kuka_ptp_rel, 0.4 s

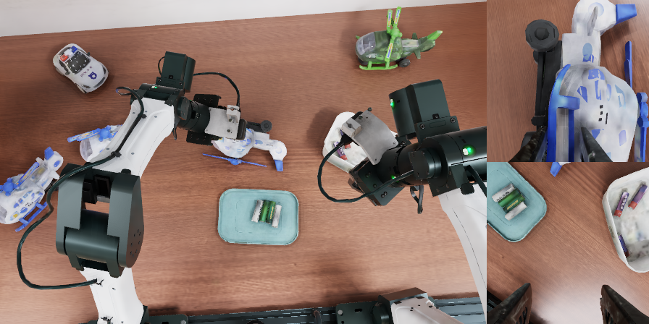R joints 7 75 79 -80 -10 -28, 242 -183 245, 21 20 -96, 60 -80 -3, 45. L joints -14 118 86 -40 35 90, 413 43 92, 10 -61 -78, -92 24 -30, 19. Camera 54 33 900, 32 -2 -95, -6 -100 0

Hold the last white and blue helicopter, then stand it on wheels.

R: GRIP(46.2)
L: PTP_REL {A1 -0.13, A2 -0.44, A3 -0.72, A4 1.00, A5 -0.36, A6 -0.40}
L: GRIP(34.4)
